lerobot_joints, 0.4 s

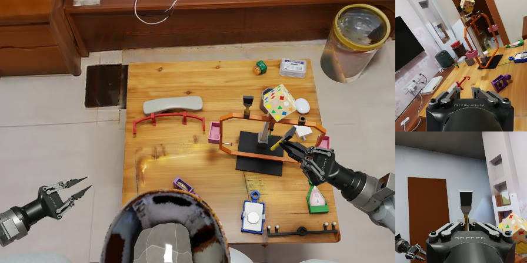R joints 20 -11 -95 114 91 39 -59, 331 -223 446, 45 86 26, 90 -43 -11, 7. L joints 32 15 68 -116 -16 -43 -12, 307 261 243, 61 -73 -30, -76 -44 -47, 23. Camera -64 -32 1318, 44 0 -90, 0 -100 0
{"right_j1.pos": 20.0, "right_j2.pos": -11.0, "right_j3.pos": -95.4, "right_j4.pos": 113.8, "right_j5.pos": 91.3, "right_j6.pos": 39.3, "right_j7.pos": -58.5, "right_grip.pos": 7, "left_j1.pos": 32.3, "left_j2.pos": 15.2, "left_j3.pos": 68.1, "left_j4.pos": -116.3, "left_j5.pos": -16.2, "left_j6.pos": -43.0, "left_j7.pos": -12.2, "left_grip.pos": 23}

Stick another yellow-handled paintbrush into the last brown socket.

{"right_j1.pos": 20.1, "right_j2.pos": -13.1, "right_j3.pos": -94.0, "right_j4.pos": 109.5, "right_j5.pos": 88.3, "right_j6.pos": 39.1, "right_j7.pos": -55.7, "right_grip.pos": 0, "left_j1.pos": 32.3, "left_j2.pos": 15.2, "left_j3.pos": 68.1, "left_j4.pos": -116.3, "left_j5.pos": -16.2, "left_j6.pos": -43.0, "left_j7.pos": -12.2, "left_grip.pos": 24}
